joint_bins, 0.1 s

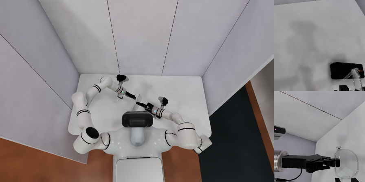R joints -3 105 -120 -93 -85 -29 -190, 340 -22 157, 53 76 -37, 7 -48 -88, 26. L joints -62 -92 129 54 75 61 -172, 390 6 155, -1 -57 -82, -53 -70 48, 0. Camera -183 6 1336, 48 -2 -88, -5 -100 -1

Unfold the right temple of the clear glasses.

128 128 128 128 128 128 128 0 123 124 125 109 125 133 140 0
